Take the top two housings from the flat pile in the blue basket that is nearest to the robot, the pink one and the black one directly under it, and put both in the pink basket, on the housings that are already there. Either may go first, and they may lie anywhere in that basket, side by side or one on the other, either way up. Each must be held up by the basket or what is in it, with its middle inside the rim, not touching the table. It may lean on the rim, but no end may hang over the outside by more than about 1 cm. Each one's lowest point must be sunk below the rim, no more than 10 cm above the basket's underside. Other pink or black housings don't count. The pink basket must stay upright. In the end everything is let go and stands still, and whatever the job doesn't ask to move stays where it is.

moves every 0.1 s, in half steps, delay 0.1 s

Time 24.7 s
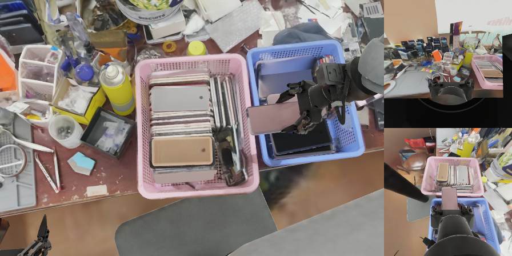C575 R550733318458591496491500600067e650634267 L417716264496557582600499506089e464674127

R435502519499502496490
R435504519499502496490
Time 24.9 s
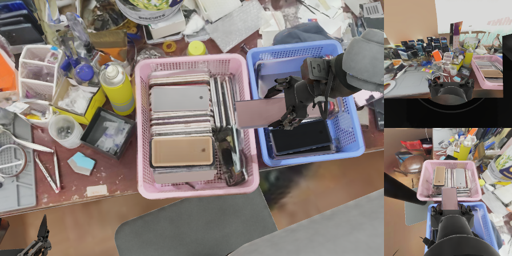C575 R543733321458591498494500600067e646629276 L417716264496557582600499506089e464674127

R435504519501502498490
R435504521501502498490
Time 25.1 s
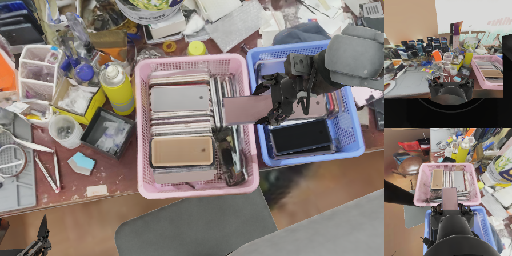C575 R536733323459591498496500600067e641625285 L417716264496557582600499506089e464674127

R432504522499504497490e433462579
R432504522e427462578
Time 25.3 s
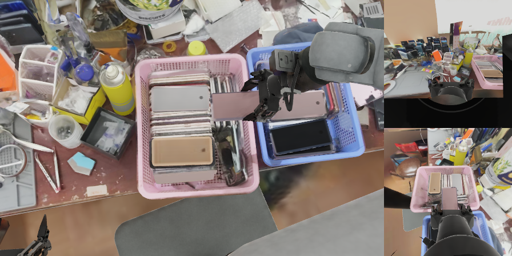C575 R527733326458591499499501600067e634621295 L417716264496557582600499506089e464674127

R434504523501502498490
R433504525
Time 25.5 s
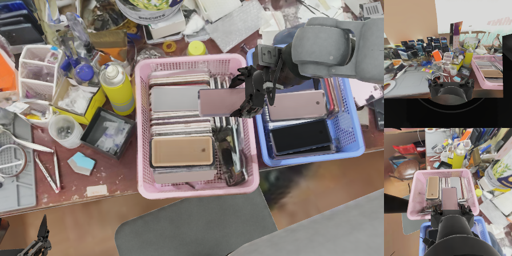C575 R522734328459591499500501600067e629619300 L417716264496557582600499506089e464674127

R430504522501502498490
R430502522501504498490e417468556
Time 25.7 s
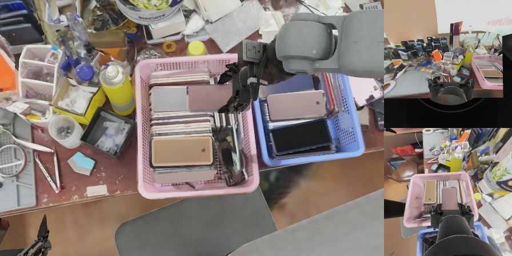C575 R514734331459591500502500600067e620617307 L417716264496557582600499506089e464674127

R431508520e412464552
R437514526
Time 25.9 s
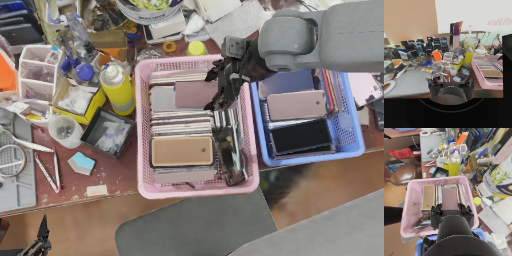C575 R506734333459591500503501600067e613615312 L417716264496557582600499506089e464674127

R435516526
R449536515
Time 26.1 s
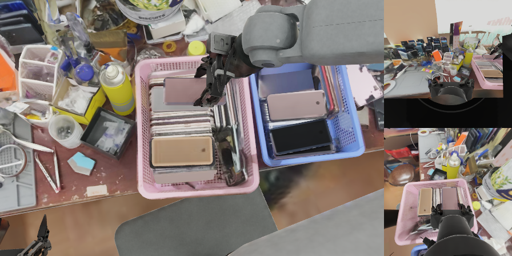C575 R500736336459591501503501600067e605615316 L417716264496557582600499506089e464674127

R465548510e435500527
R482552503e441496521
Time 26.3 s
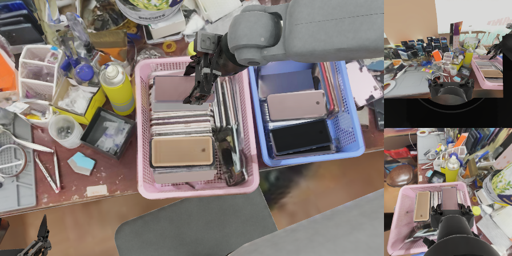C575 R497739337458591501503500600067e601615318 L417716264496557582600499506089e464674127

R492542506
R494526505
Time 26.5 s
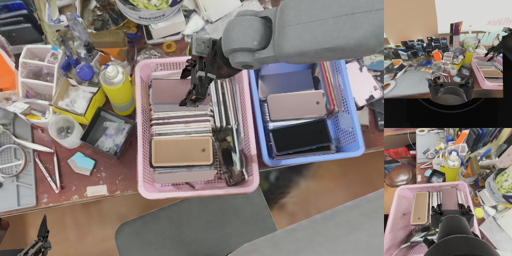C575 R495744337459591501503500600067e595615321 L417716264496557582600499506089e464674127

R498524499
R500524500
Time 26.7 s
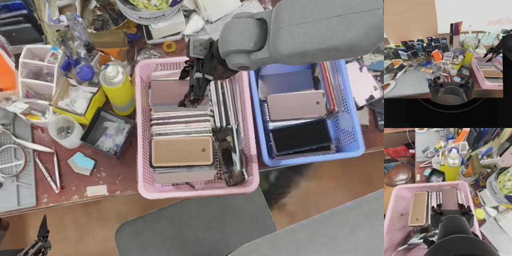C575 R494746337459591501502500600067e594616321 L417716264496557582600499506089e464674127

R502524501e479496506
R504520501e479492506
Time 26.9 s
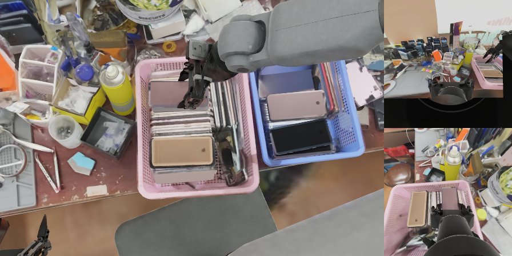C575 R494748337459591500503501600067e592617322 L417716264496557582600499506089e464674127

R506514502
R501510504
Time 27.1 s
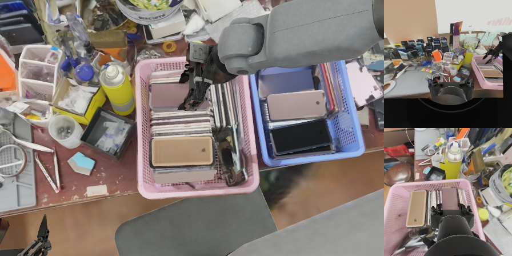C575 R494750337459591500502501600067e590616322 L417716264496557582600499506089e464674127

R501512504
R502514501
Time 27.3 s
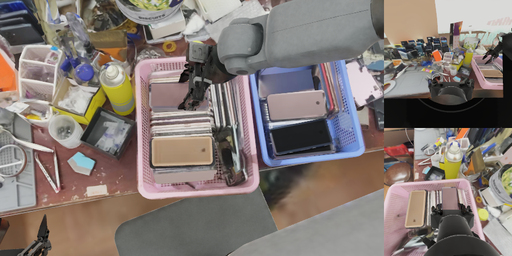C575 R494750337459591501503500600067e590617322 L417716264496557582600499506089e464674127

R504512501
R504508501
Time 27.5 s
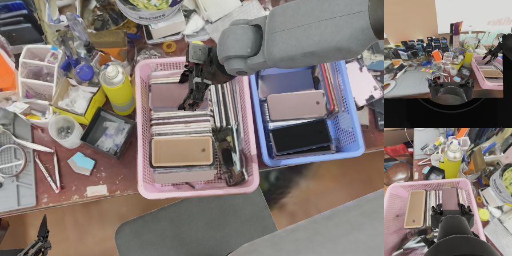C575 R494751337459591501503501600067e589617322 L417716264496557582600499506089e464674127

R504506501
hold
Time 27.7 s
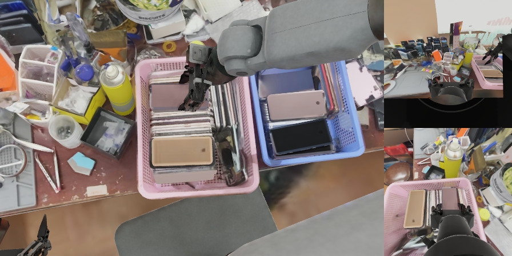C575 R494752337459591501503501600067e589618323 L417716264496557582600499506089e464674127

hold
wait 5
R500504500
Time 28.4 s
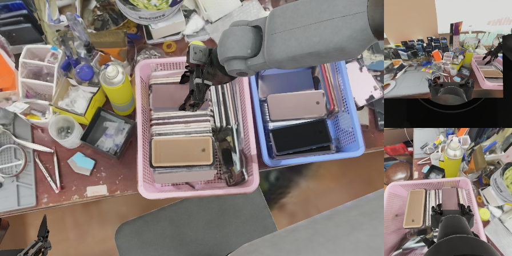C575 R494752337459591501503500600067e589618323 L417716264496557582600499506089e464674127

R500508500
R500508500
R500504500
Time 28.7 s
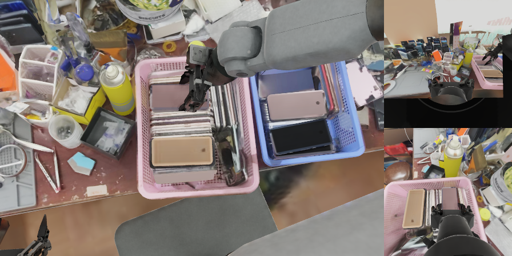C575 R494753337459591501503500600067e589618323 L417716264496557582600499506089e464674127

R500502500500500500514
R500502500500500500514
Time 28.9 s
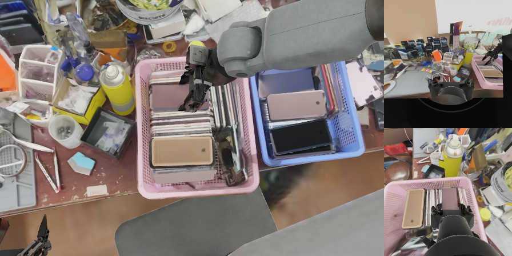C575 R494753337459591501503500600069e589618323 L417716264496557582600499506089e464674127

R501500498500500500510
hold
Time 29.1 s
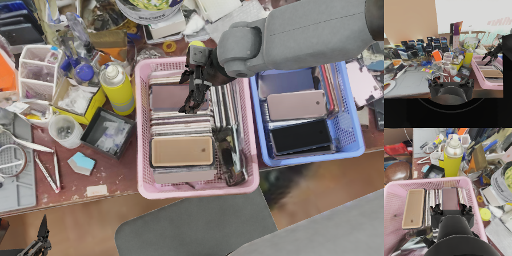C575 R494754338459591501503500600079e589619323 L417716264496557582600499506089e464674127

hold
hold
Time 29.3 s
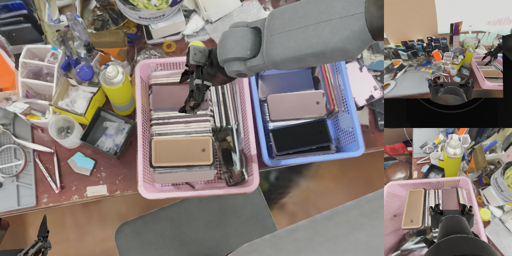C575 R494754337459591501503500600079e589619323 L417716264496557582600499506089e464674127

hold
R500480500
R500460500
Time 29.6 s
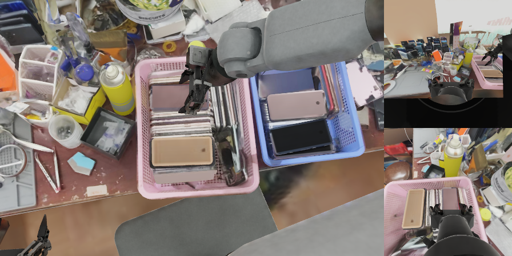C575 R494753337460591501502500600079e589618323 L417716264496557582600499506089e464674127

R510438503
R518428502
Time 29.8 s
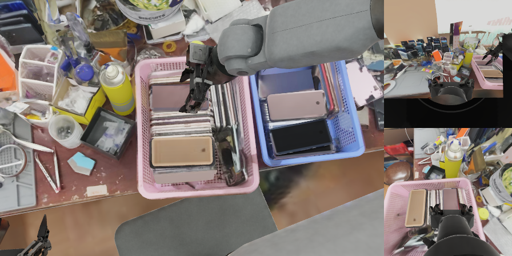C575 R495747337460592500502500600079e592614321 L417716264496557582600499506089e464674127

R537434503
R551444504e550450468
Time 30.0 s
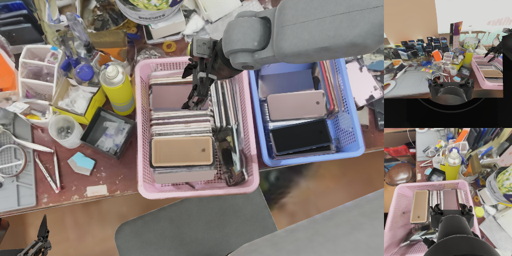C575 R498741337460591501502500600079e596610319 L417716264496557582600499506089e464674127

R553456504e543454470
R545462504
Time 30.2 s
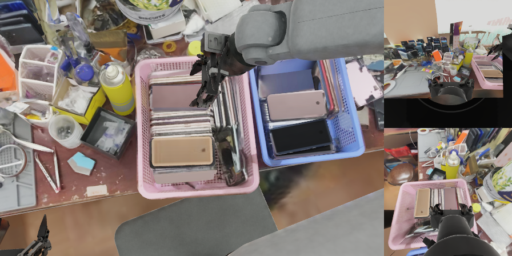C575 R504736337460592501502500600079e601606316 L417716264496557582600499506089e464674127

R525478502
R508492502
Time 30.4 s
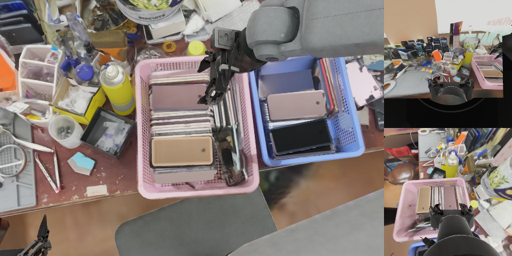C575 R507734337459591501502500600079e603604314 L417716264496557582600499506089e464674127

hold
hold
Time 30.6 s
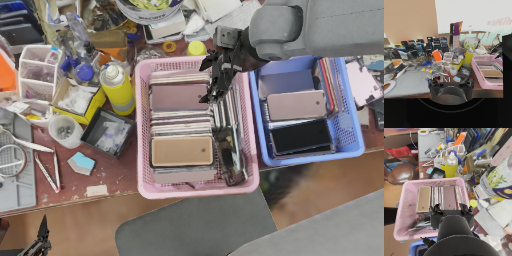C575 R507734337459591501503500600079e604604314 L417716264496557582600499506089e464674127

R501496498e507502498
R502492494498498506500e523510493
R502484492498494512500e545522483
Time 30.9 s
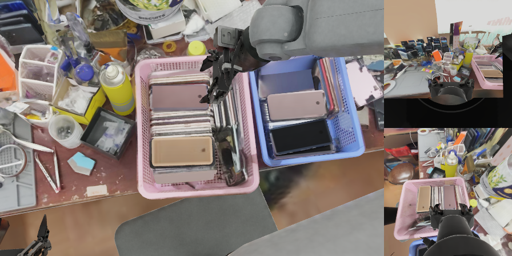C575 R507733337459591501502500600079e605604314 L417716264496557582600499506089e464674127

R513482492497492516500e568534471
R522476490496492520500e584546460
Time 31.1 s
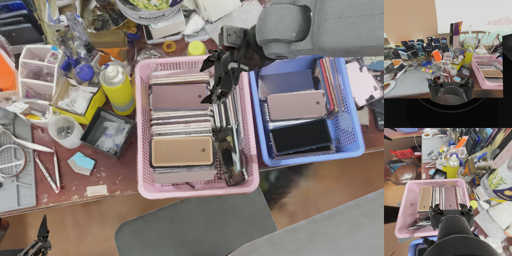C575 R508732336455589499498500600079e610607312 L417716264496557582600499506089e464674127

R539474489496492520500e597554445
R556474490498492520500e605560428
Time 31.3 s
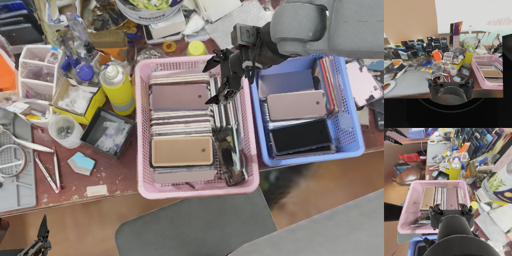C575 R511729334448586495492501600079e621612306 L417716264496557582600499506089e464674127

R575480490501494517500e606564412
R596488489502494513500e602568396
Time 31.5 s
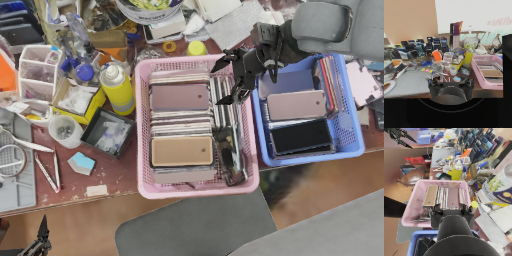C575 R519727333444583493488500599079e631619298 L417716264496557582600499506089e464674127

R612494485504494508500e594568383
R631506485506498502500e583564371
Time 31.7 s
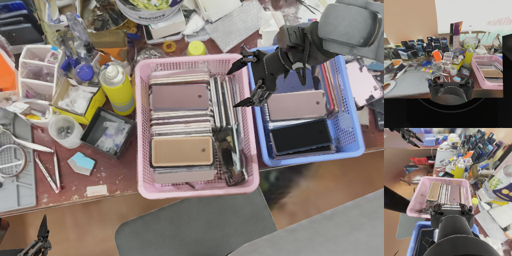C575 R527726331443582492484499599079e638623290 L417716264496557582600499506089e464674127

R640514475505500497500e570558365
R651524466503502490500e556552363
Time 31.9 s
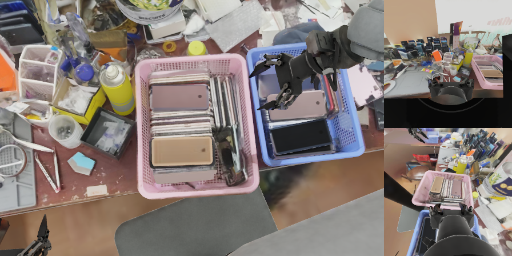C575 R544728328444583492481496598079e647631274 L417716264496557582600499506089e464674127

R656528459502502486500e541544366
R644526458500504485500e527538374
